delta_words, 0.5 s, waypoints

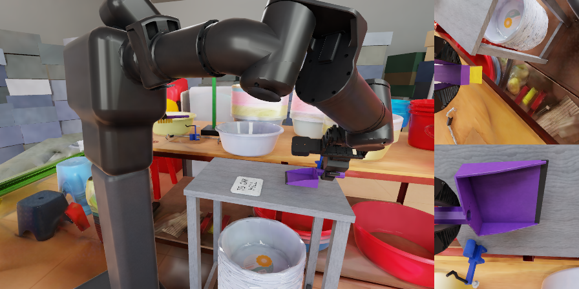R 358 284 655, 19 71 68, 20 -71 68, 22. L -252 153 1018, 49 86 14, -27 -1 96, 24. Camera 360, 0 28 96, 100 0 0

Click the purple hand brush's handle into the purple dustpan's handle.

R left 130 up 38 away 141 ccw 12 tipleft 1 close 22 L right 0 tipaway 0 close 24
